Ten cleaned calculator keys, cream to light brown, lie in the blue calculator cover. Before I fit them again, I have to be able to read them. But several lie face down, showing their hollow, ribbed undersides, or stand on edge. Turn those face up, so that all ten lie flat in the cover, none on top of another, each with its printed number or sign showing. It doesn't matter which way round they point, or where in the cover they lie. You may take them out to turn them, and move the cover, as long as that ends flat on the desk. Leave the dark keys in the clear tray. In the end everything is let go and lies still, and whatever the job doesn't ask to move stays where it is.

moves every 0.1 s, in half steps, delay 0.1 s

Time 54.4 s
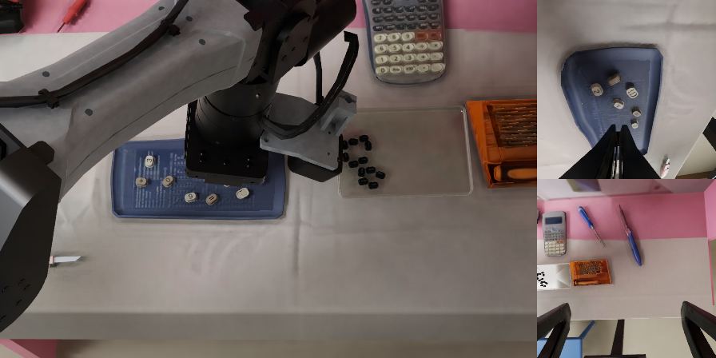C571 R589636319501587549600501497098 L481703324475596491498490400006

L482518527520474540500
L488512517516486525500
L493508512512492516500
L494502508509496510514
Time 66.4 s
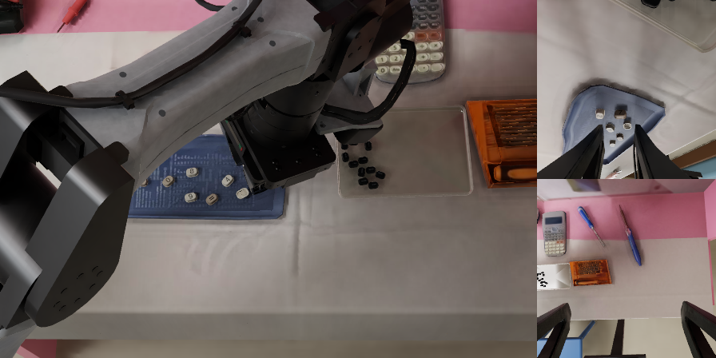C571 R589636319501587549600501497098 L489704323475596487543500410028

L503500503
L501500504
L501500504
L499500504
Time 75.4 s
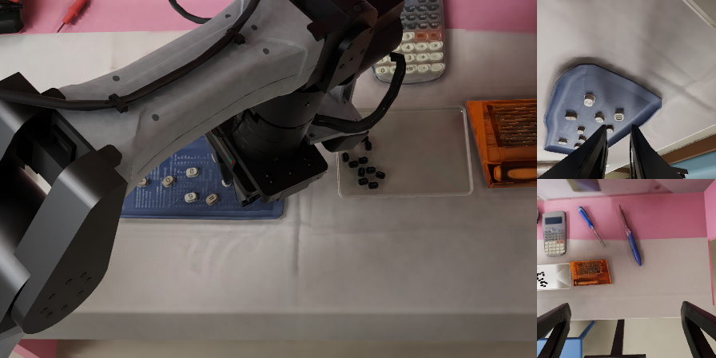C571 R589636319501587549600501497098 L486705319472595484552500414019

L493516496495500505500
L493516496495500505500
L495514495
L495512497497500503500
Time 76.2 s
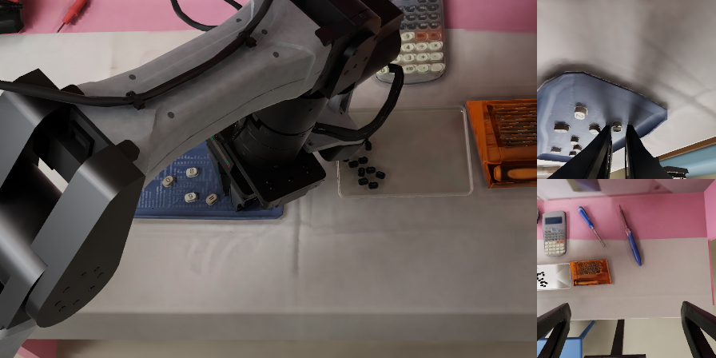C571 R589636319501587549600501497098 L485708318469593481552500414015

L494524493493500506500
L500500500500500500500
hold
hold
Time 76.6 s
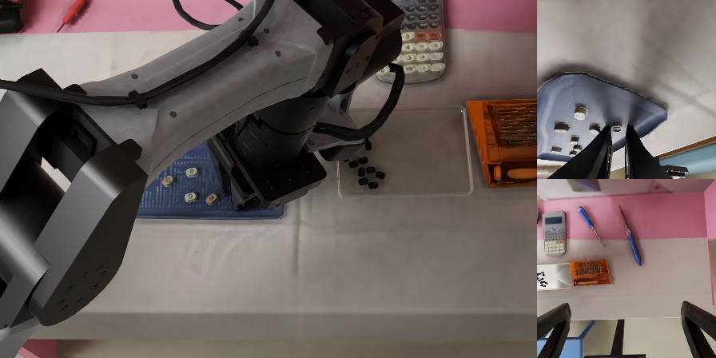C571 R589636319501587549600501497098 L485708318469593481552500414015

hold
L500500500500500500490
L500500500500500500490
hold
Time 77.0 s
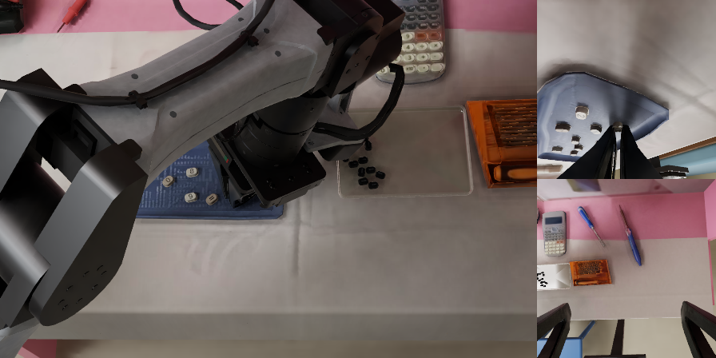C571 R589636319501587549600501497098 L485708319468593481552500414007

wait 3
L505474503506500492505
L510446508511500487500
L511432510515500484500
L513420511518500481500
L511432510521506470500
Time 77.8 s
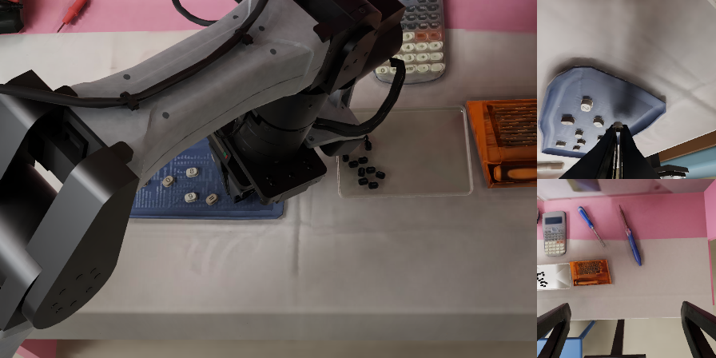C571 R589636319501587549600501497098 L486705319471594483552501414006

L508452508524510463500
L500466502531524443500
L499474496538536422500
L487470491538546412500
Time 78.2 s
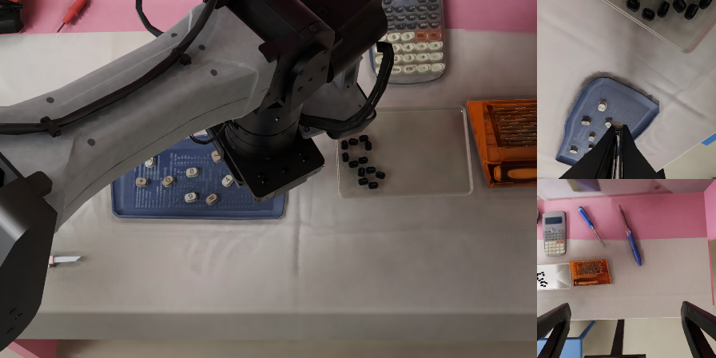C571 R589636319501587549600501497098 L490701324503600508547506412006

L484468485535552409500
L490484478529556408500
L498498467524560407500
L503514456512556423500
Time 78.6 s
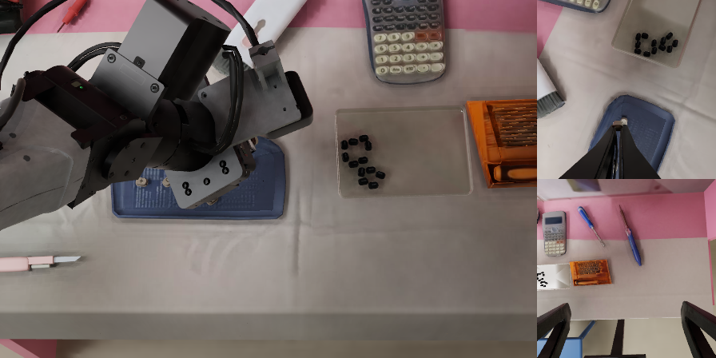C571 R589636319501587549600501497098 L488698328549583526535509407006

L507522445502550435500
L511528446493540456500
L503546446483530473500
L501538454484522485500
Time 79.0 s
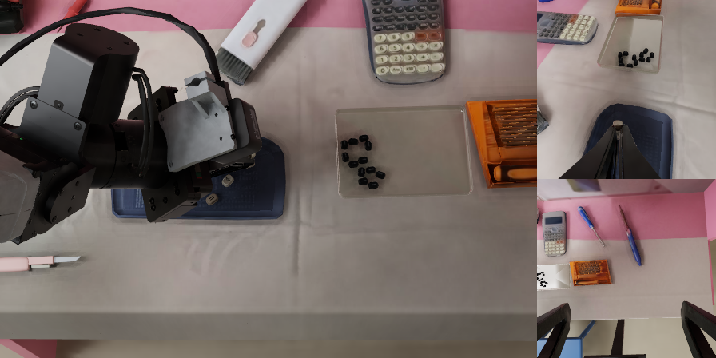C571 R589636319501587549600501497098 L489703325576562518520504402006

L498524467489514490500
L498508476496510493514
L497504480499508494511
L496502483499506496506
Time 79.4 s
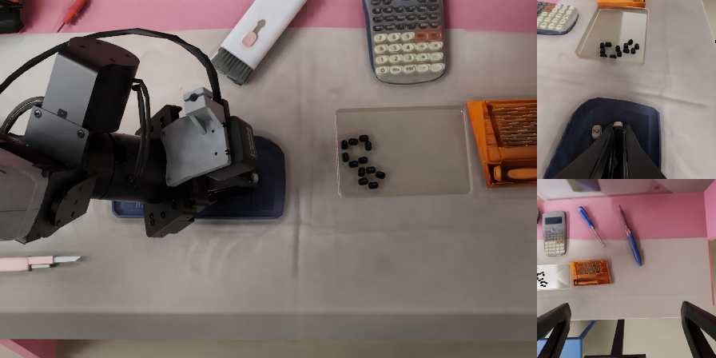C571 R589636319501587549600501497098 L489707322579560511515498401018

L496502484499506496500
L494504485499506496500
L494504485499506496500
L498476490507506494500
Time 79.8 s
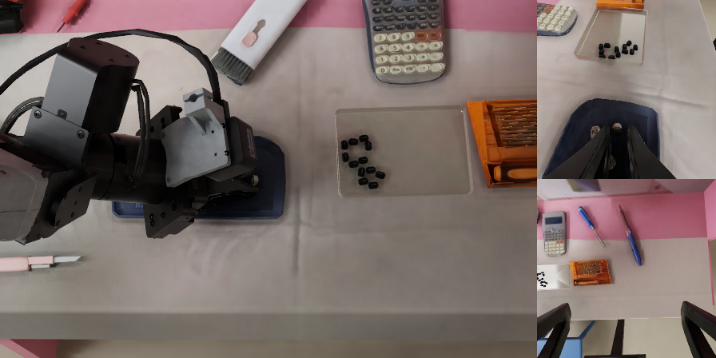C571 R589636319501587549600501497098 L489707322579560511515498401018

L501450496516506490500
L501446496514506505511
L500448494507506521511
L503462505505504554506
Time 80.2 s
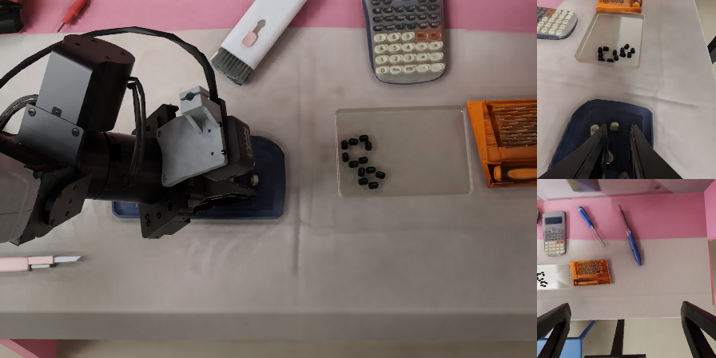C571 R589636319501587549600501497098 L487704320576565508515494401028

L511464518510504580500
L511466528514504596500
L505480538514502604500
L497504536512500613500
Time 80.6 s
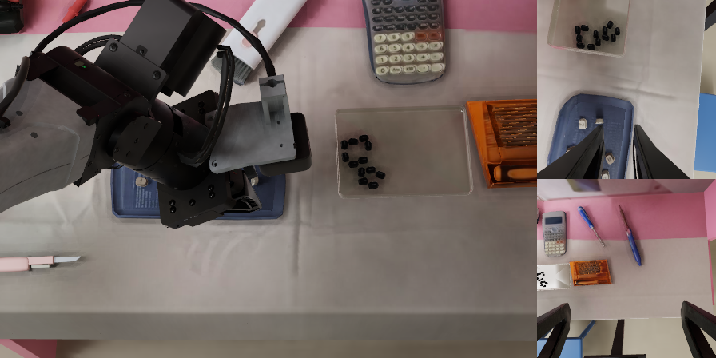C571 R589636319501587549600501497098 L490699318543590499512493401028

L492510535510498615500
L495506538514496596500
L496506540515496575500
L494506532515496550500
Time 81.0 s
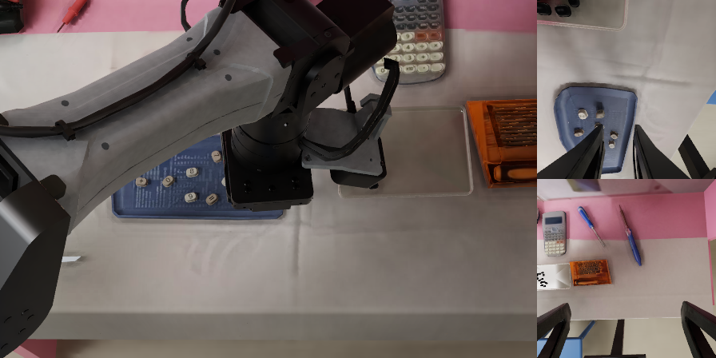C571 R589636319501587549600501497098 L490702319478597493512495401028

L496510526512496532500
L496506516509498518500
L498504509507500511500
L499500504503500505500
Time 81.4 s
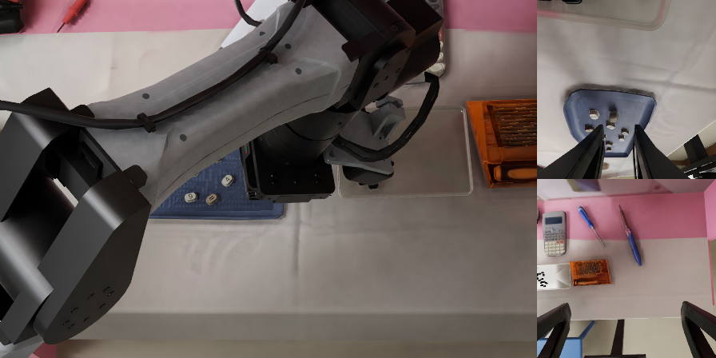C571 R589636319501587549600501497098 L489704321466594496513500401028

hold
hold
hold
hold
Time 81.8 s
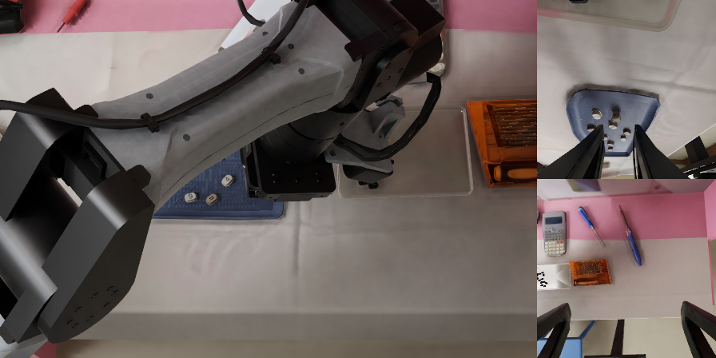C571 R589636319501587549600501497098 L489704322465594496514501401028

hold
hold
hold
hold
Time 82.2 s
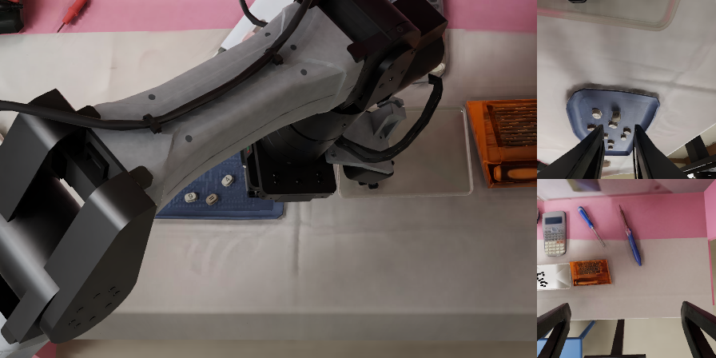C571 R589636319501587549600501497098 L489704322464593497513502401028

hold
L503502503502500500490
L506504509503500497490
L504510507504500499494
L503514505502500500500
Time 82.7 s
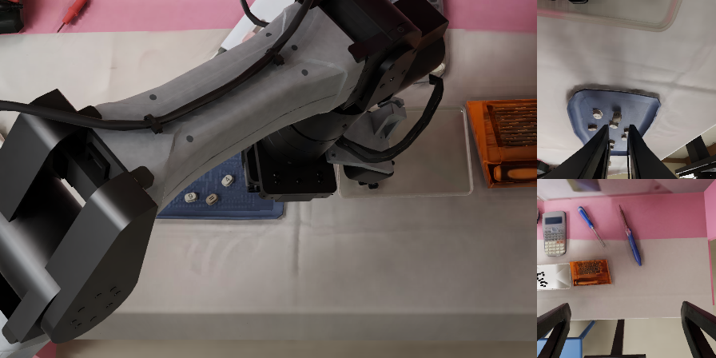C571 R589636319501587549600501497098 L489704322464593497513502401018

L500514502
L498518500499500502500
L498520499497500503500
L498520499
